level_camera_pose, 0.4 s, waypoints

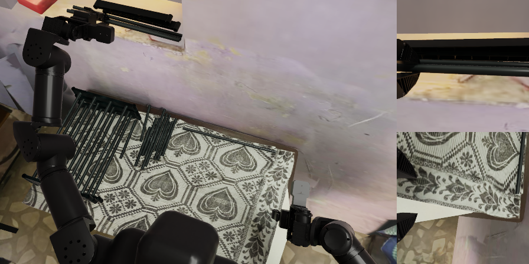R 298 1116 223, 5 94 33, 99 0 -16, 48. L -329 833 837, 26 62 75, -19 79 -58, 12. Camera 1303, 0 90 44, 100 0 0
R575779306505594533599500484048 L418708459526562575481579442012

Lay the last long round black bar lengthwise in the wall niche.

R575779306504594533599501485049 L417710460525562575481579441027
